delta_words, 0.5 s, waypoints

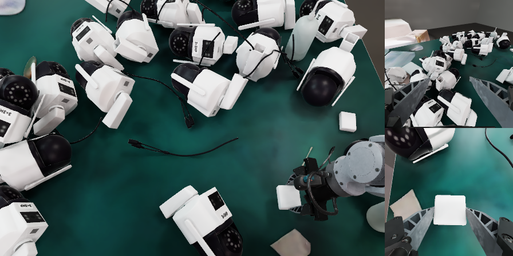R 244 764 184, -41 91 0, -1 0 100, 55. L -454 504 120, 23 55 80, 96 3 -29, 83. Camera 816, 0 90 44, 100 0 0

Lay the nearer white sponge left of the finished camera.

R left 70 up 38 away 86 tipaway 6 cw 1 tipright 2 close 40
